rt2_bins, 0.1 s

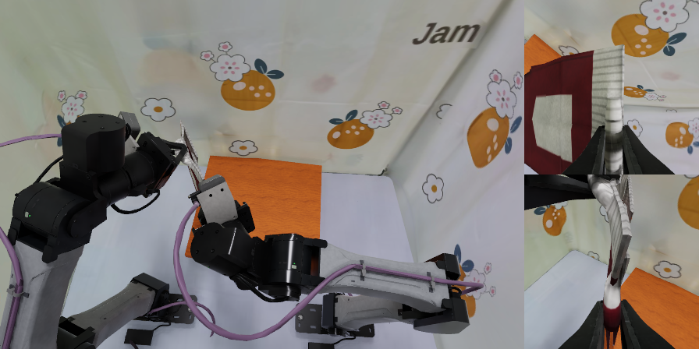R 146 77 370, 78 52 -36, 56 -83 1, 11. L 215 135 433, 76 -39 -52, 27 -54 80, 11. Camera -116 -30 916, 52 1 -85, 7 -100 2

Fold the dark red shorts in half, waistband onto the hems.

0 128 128 128 128 128 128 255 128 128 128 128 128 128 255
